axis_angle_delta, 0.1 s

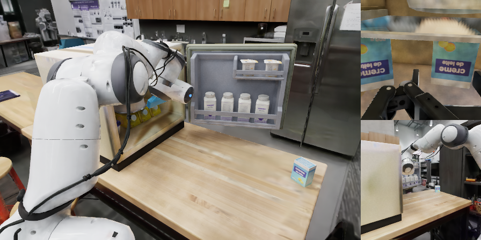R 721 388 333, 27 96 8, -96 27 1, 73. Camera -130 -322 622, 78 44 -44, 47 -88 -4

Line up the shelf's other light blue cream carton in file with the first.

position: 0.5 -3.1 -0.5; rotation: -0.14 0.03 -0.99 5.4; gripper: 7.2
